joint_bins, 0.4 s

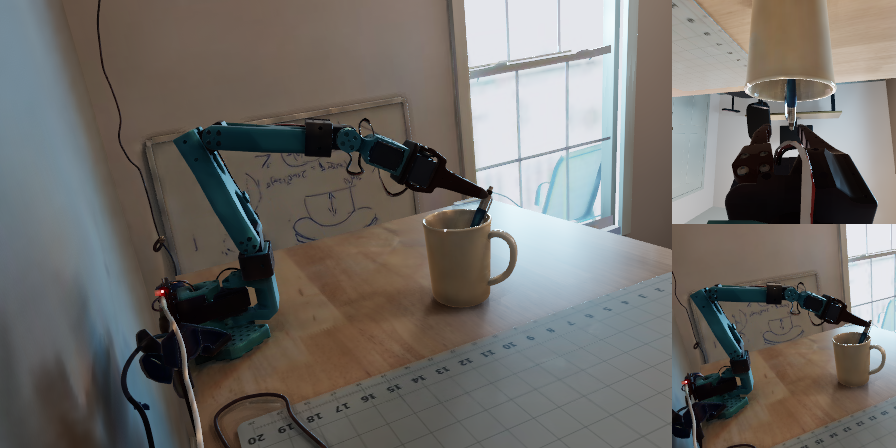R joints 18 -19 31 19 -87, 270 -95 135, 82 -27 -50, 31 95 0, 26. Camera -61 -523 274, 34 89 -29, 91 -39 -14

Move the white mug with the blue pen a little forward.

135 146 71 215 128 63
